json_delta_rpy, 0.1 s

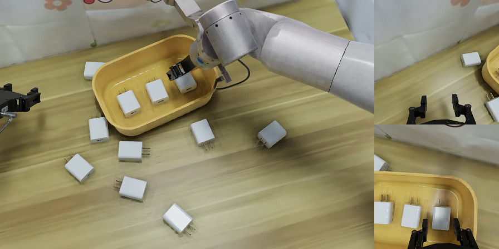R 565 -88 72, 38 16 -91, 27 -96 -6, 44. L 582 233 107, 63 -30 -72, -44 -90 0, 45. Camera 119 36 842, 39 -11 -92, -28 -96 0

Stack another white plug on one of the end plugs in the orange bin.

{"right": {"position": {"x": -2.8, "y": -11.4, "z": 7.1}, "rotation": {"roll": 2.6, "pitch": 1.9, "yaw": 5.8}, "grip": 0.64}, "left": {"grip": 0.65}}
